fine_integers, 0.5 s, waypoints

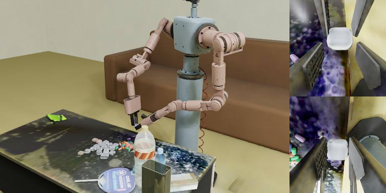R 388 -58 79, -5 14 -99, -80 -60 -4, 32. L 367 -26 63, 47 -62 -63, -80 -60 0, 45. Camera 939 1679 943, -32 -88 -34, -94 34 0
38837,-5751,7936,-27157,13563,1614,3158,36727,-2621,6269,22633,-11329,10855,4461

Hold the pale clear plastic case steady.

38838,-5751,7936,-27164,13558,1618,2748,36784,-2775,5877,22625,-11360,10867,4402
